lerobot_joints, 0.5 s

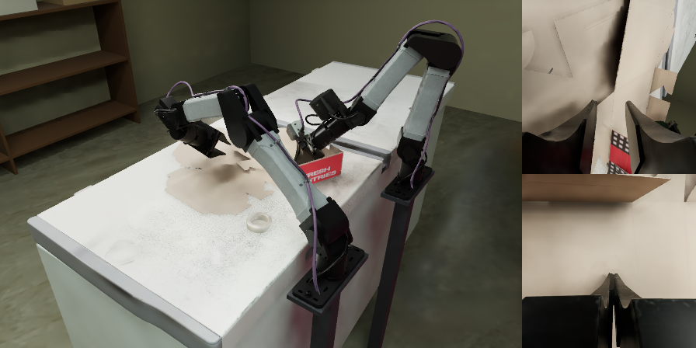R joints 21 81 23 18 -16 -42, 298 -89 24, 59 52 -62, 81 -45 38, 0. L joints -9 147 125 -44 52 -15, 500 5 58, 12 -82 -56, -18 -57 80, 29. Camera -284 844 651, 52 -68 -52, -80 -60 0
{"right_j1.pos": 21.4, "right_j2.pos": 81.2, "right_j3.pos": 22.9, "right_j4.pos": 18.0, "right_j5.pos": -15.6, "right_j6.pos": -42.4, "right_grip.pos": 0, "left_j1.pos": -9.3, "left_j2.pos": 146.6, "left_j3.pos": 124.7, "left_j4.pos": -43.8, "left_j5.pos": 52.2, "left_j6.pos": -14.9, "left_grip.pos": 34}

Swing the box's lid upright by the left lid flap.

{"right_j1.pos": 21.3, "right_j2.pos": 81.3, "right_j3.pos": 22.9, "right_j4.pos": 16.5, "right_j5.pos": -15.8, "right_j6.pos": -42.5, "right_grip.pos": 0, "left_j1.pos": -9.7, "left_j2.pos": 149.9, "left_j3.pos": 128.0, "left_j4.pos": -38.6, "left_j5.pos": 56.9, "left_j6.pos": -12.0, "left_grip.pos": 34}
